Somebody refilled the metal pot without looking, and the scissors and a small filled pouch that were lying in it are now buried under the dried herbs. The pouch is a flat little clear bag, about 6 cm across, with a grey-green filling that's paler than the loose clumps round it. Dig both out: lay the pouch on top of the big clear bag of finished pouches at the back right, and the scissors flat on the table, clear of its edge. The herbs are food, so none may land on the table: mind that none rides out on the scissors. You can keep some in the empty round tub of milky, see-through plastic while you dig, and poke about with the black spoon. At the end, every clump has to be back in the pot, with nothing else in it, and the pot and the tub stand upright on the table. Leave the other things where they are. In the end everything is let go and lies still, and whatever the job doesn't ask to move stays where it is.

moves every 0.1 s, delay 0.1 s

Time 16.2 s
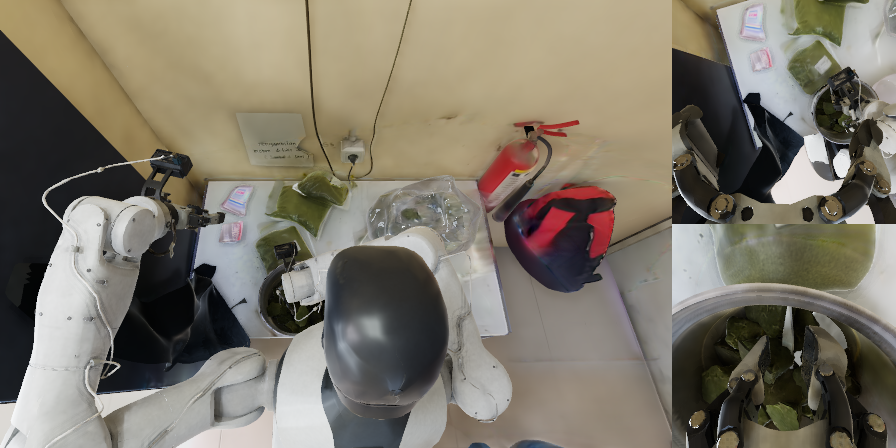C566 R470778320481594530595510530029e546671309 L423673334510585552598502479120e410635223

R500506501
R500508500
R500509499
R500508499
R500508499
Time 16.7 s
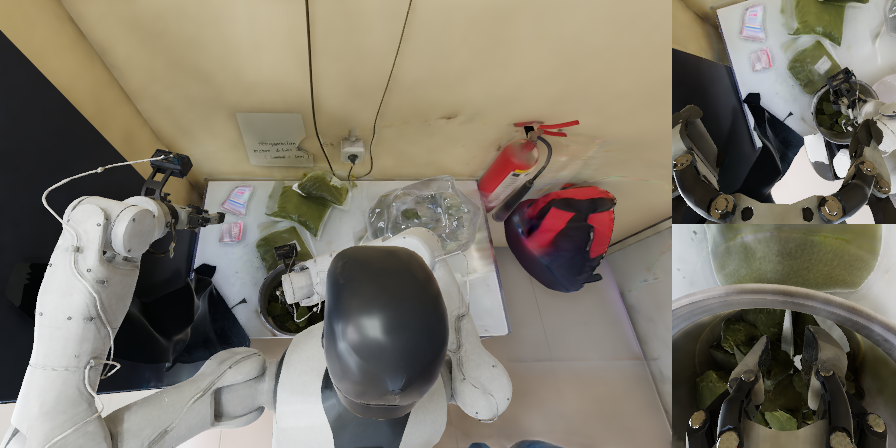C566 R470781320481594530595510530029e545673308 L423673334510585552598502479120e410635223

R500508500
R500509500
R500508500
R500508499
R499508500
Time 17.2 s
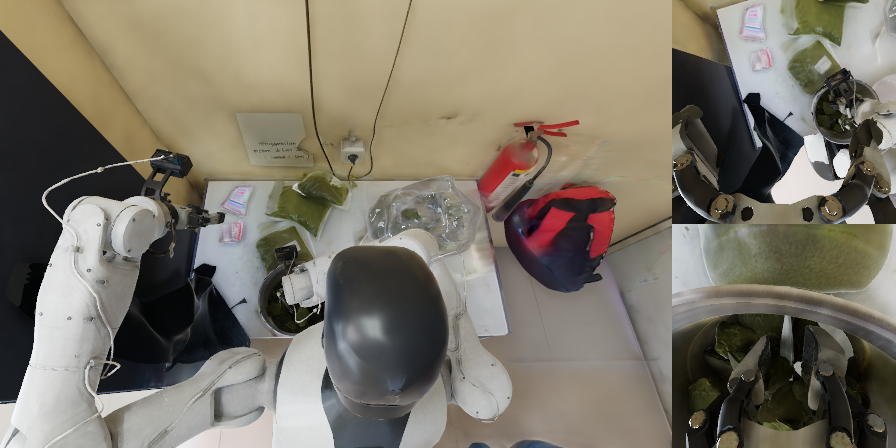C566 R470784320481594530595510530029e544675309 L423673334510585552598502479120e410635223

R500507499
R500503499500500501491e503507504
R500500500500500501491e505505504
R501500499499500500474
R501501499500500500479
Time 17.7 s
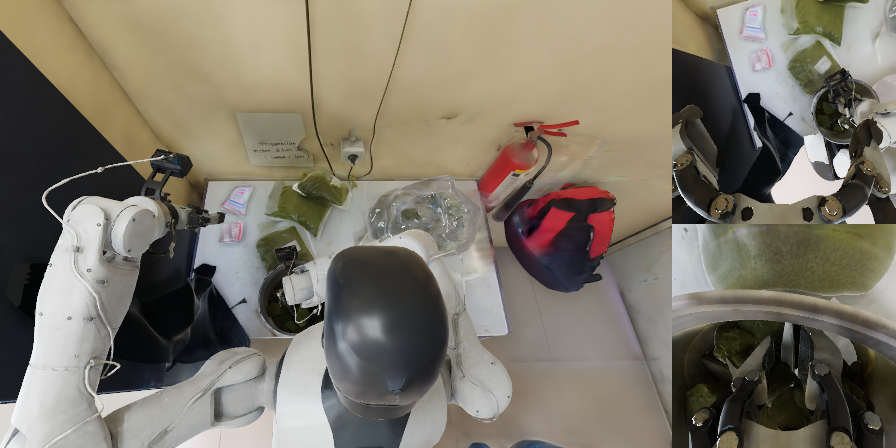C566 R470785320481593530595510530011e544677309 L423673334510585552598502479120e410635223

R501501499500500500490
R501501499499500500491
R501501499499500500491
hold
hold
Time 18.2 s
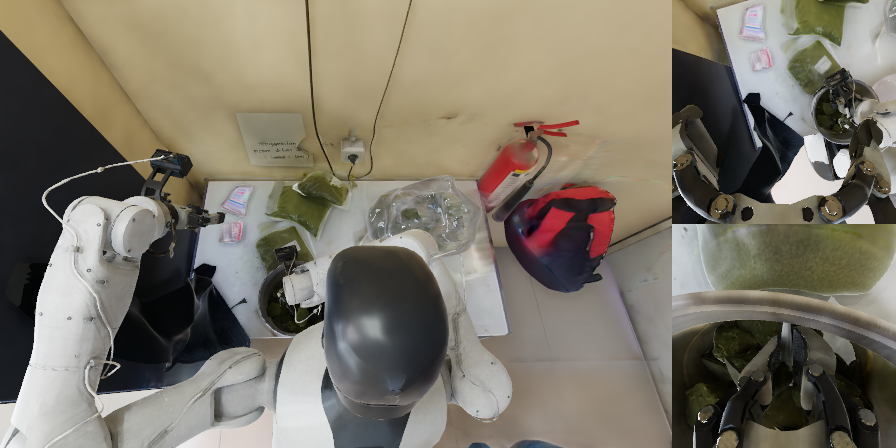C566 R470785320480593530595511530011e545677310 L423673334510585552598502479120e410635223

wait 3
R500497499502500501491
R500494498504500502491
R500487497506499505491
R500482497509498508491
R500479498510497510491
R499478497509495511491
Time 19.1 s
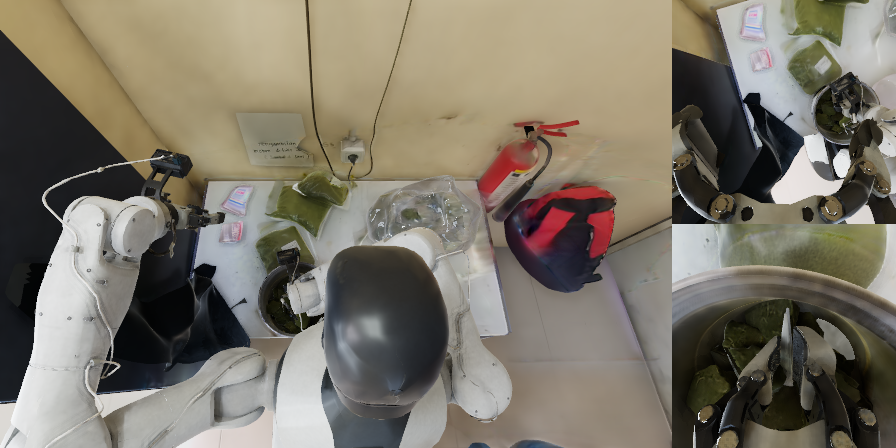C566 R470779319470587540593517533011e549675311 L423673334510585552598502479120e410635223

R498479499508494512491
R498480500507493513491e524502509
R498482500506492513491e527505510
R498485498504492514491
R498486498503491513491
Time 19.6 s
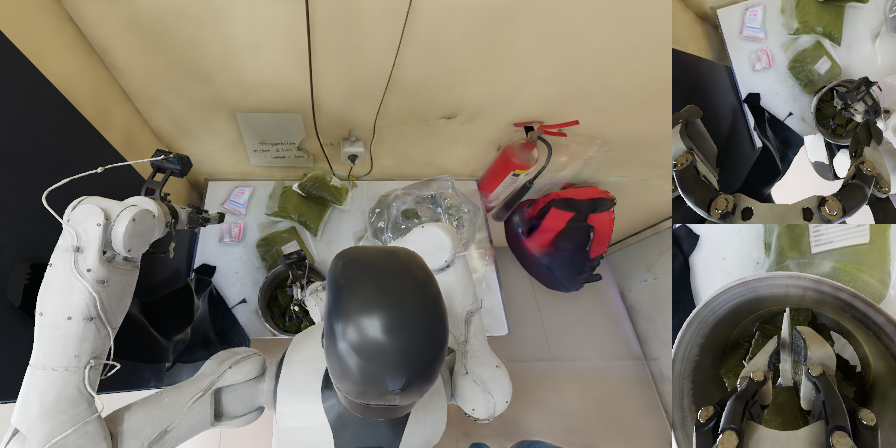C566 R467770318445571544581533548011e559674314 L423673334510585552598502479120e410635223

R499487500503491512491
R498485501503491512491
R499486501503491512491
R499486501503490512491
R499488501503489511491
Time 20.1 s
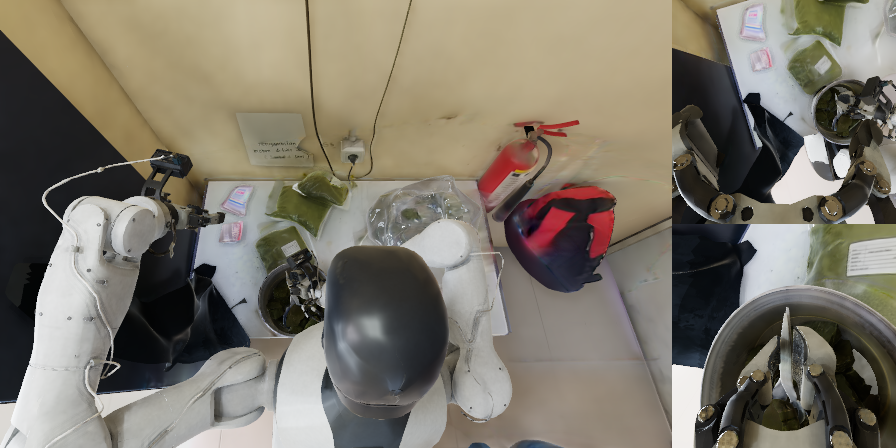C566 R465762317423554535562547563011e568673315 L423673334510585552598502479120e410635223

R499488501503489511491
R498488502503490511491
R498487502504490511491
R498487501504489511491
R499487501504489510491
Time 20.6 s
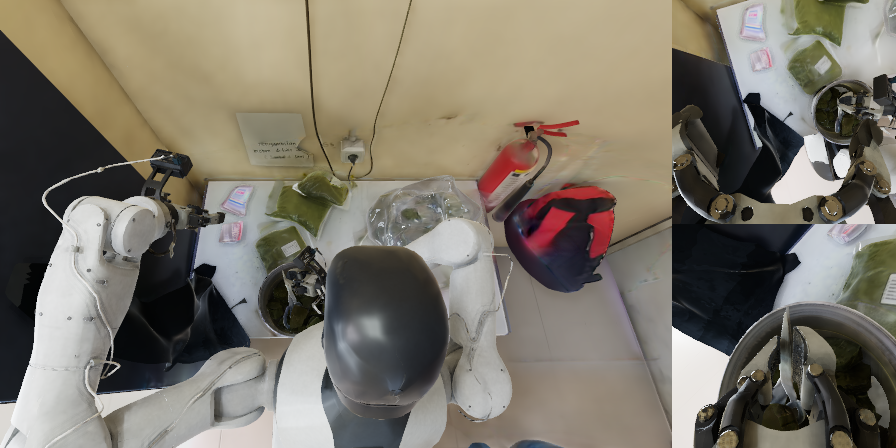C566 R464756315408535519536554576011e574674316 L423673334510585552598502479120e410635223

R499487501505489509491
R499487500506489509491
R499487499506489510491
R498485500506489509491
R498483500505489508491
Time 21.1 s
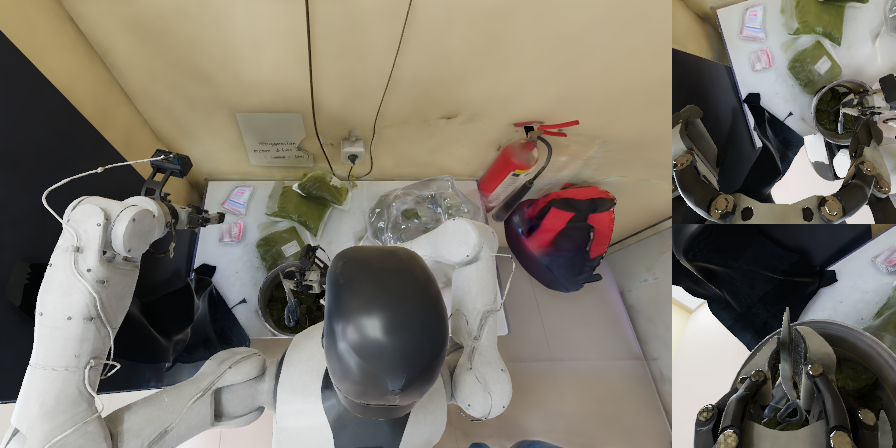C566 R463749312402518501510551586010e576675316 L423673334510585552598502479120e410635223

R498481502504490507491e506501500
R498481505504492505491e506499500
R497484505503495503491
R497487504502497502491
R499492503
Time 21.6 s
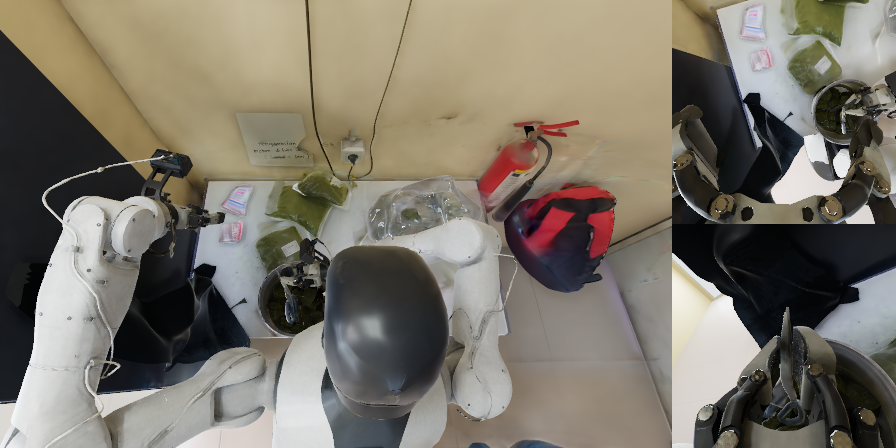C566 R462741312401511488495547588010e578675316 L423673334510585552598502479120e410635223

R500496503
R500498502
R499498502
R500498502
hold
hold
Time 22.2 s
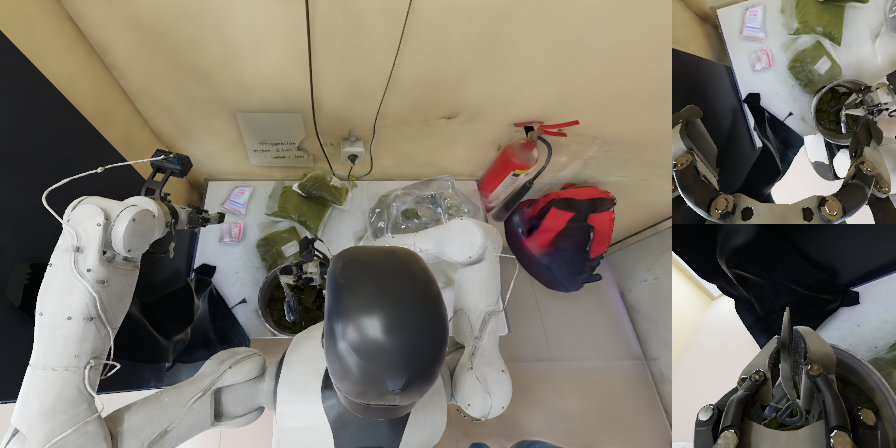C566 R462740313401510488494547588010e578673315 L423673334510585552598502479120e410635223

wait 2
R500495501500500498491
R500489502501500496491
R503481506501501491491
R506477509501502486491
R510479514502502481491
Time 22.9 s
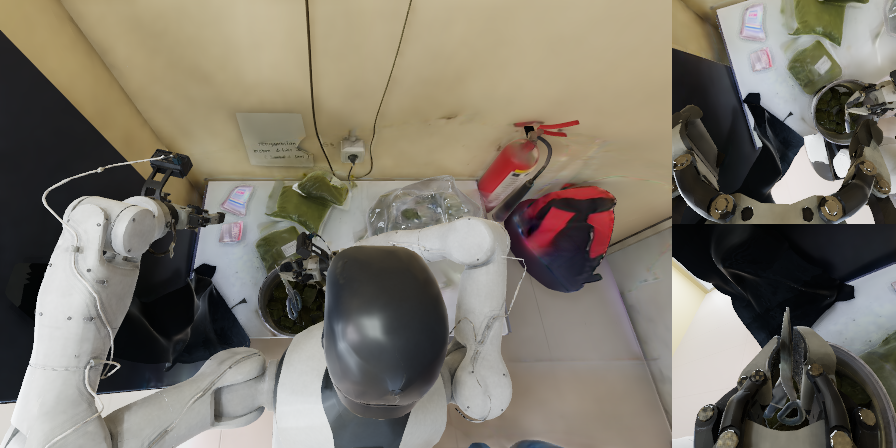C566 R463735316403523490502547588010e578664311 L423673334510585552598502479120e410635223

R514486517503502476491
R518494521504503473491
R519498524504503471491
R523505529504503472491
R525509534504503474491e484487488
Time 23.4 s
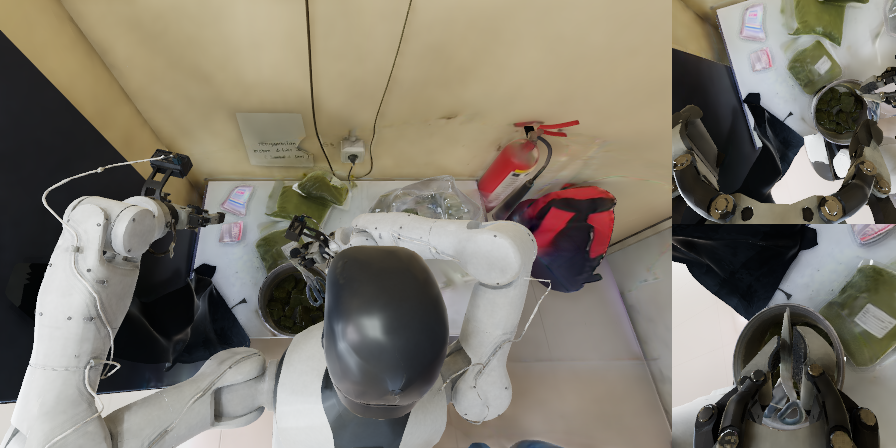C566 R473734326425566495527537589010e575646300 L423673334510585552598502479120e410635223

R531518541503504475491e484499498
R533523545502504477495
R536529547502504477500
R537532547502504477500
R500500500500500500500
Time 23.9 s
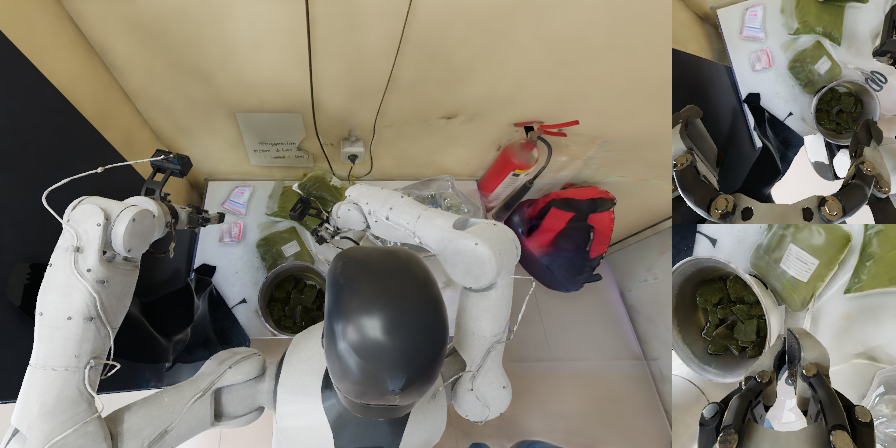C566 R491745347460592501544518588000e568645299 L423673334510585552598502479120e410635223

R500500500500500500500
R507503502499500496500
R507507510501501496500
R500503500
hold
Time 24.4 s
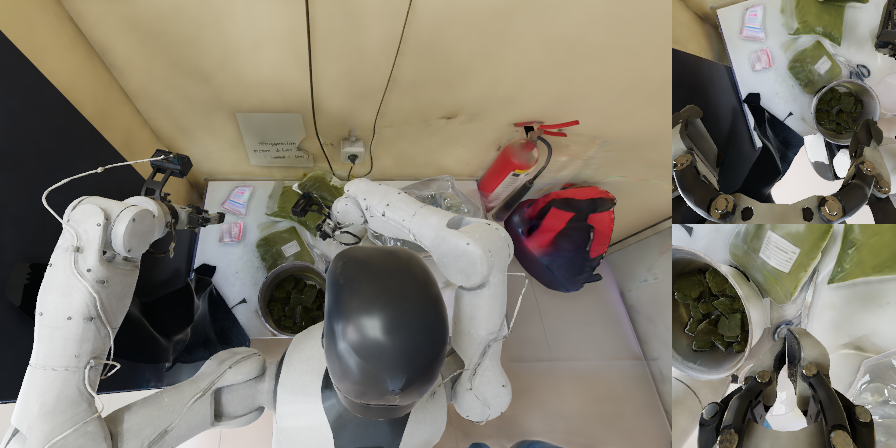C566 R491745347460591501544518588000e565646300 L423673334510585552598502479120e410635223

hold
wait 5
R503507500499503497514
R505514500499505495506
R509530500498509490530
R512541500498513486525
